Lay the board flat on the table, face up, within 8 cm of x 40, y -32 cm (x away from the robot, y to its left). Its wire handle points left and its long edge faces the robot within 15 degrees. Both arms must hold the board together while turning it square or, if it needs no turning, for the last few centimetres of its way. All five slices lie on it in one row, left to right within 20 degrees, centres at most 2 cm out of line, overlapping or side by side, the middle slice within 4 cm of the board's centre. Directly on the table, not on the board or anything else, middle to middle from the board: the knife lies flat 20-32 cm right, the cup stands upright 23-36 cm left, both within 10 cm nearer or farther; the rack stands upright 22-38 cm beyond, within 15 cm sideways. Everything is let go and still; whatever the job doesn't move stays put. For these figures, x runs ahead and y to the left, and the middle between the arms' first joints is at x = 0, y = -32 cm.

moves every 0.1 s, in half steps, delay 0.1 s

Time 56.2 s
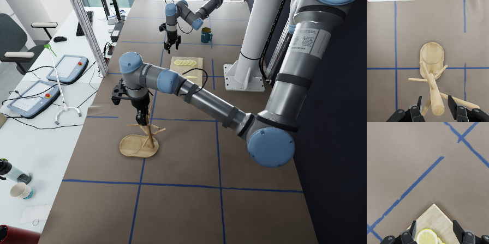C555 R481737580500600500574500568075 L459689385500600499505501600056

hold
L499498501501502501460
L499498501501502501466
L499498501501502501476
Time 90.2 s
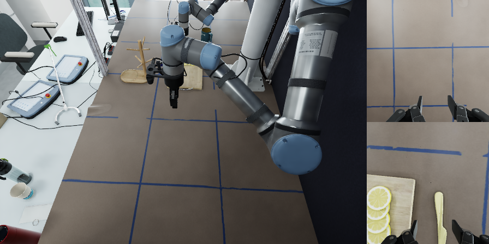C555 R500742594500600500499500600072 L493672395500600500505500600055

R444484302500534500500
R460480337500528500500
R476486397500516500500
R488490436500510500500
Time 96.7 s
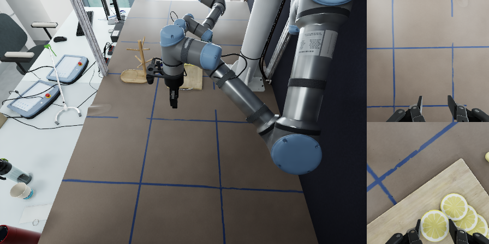C555 R496746548500600500567500574057 L493672395500600500505500600055

R514496455500544500490
R513496456500542500490
R513496456500544500490
R514496455500544500490
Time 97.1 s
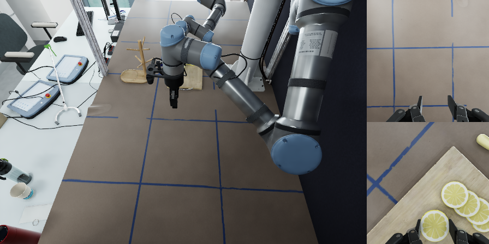C555 R497746544500600501578500562057 L493672395500600500505500600055

R513498456500542500490
R514498455500544500490
R513498453500544500490
R513496456499542501490
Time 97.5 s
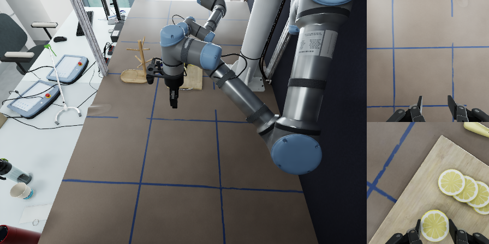C555 R499746539500600501588499547057 L493672395500600500505500600055

R513496456499544501490
R514496455499544501490
R513496456500542500490
R513496456500540500490
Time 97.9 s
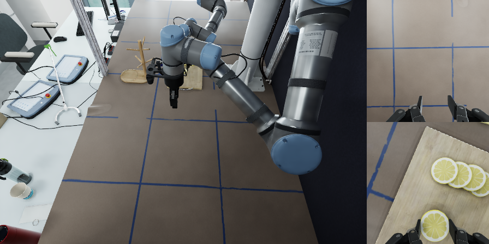C555 R501746534500600500596500529057 L493672395500600500505500600055

R511496460500538500490
R511496463500536500490
R511496466500532500490
R510496468500530500490
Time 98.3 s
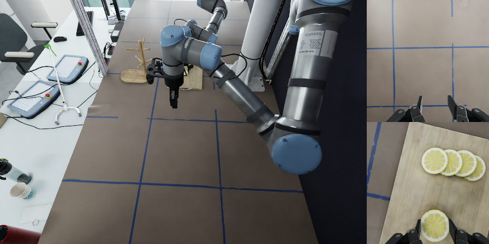C555 R502746529500600501599500513057 L493672395500600500505500600055

R509496469500528500490
R507496473500526500490
R506496475500524500490
R506496477499520501490
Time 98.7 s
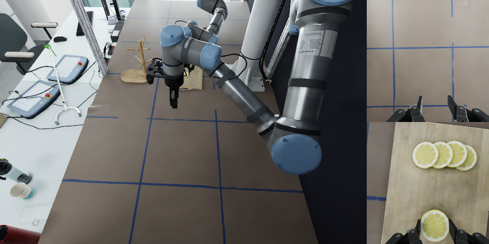C555 R503746526500600501600500502057 L493672395500600500505500600055

R507496479499518501490
R506496480499516501490
R504500484500512500490
R501502487499508499490
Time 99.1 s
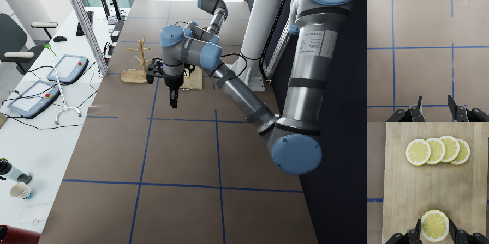C555 R504746524500600501600500496057 L493672395500600500505500600055

R500504492
R500504494
R500504494
R500504494
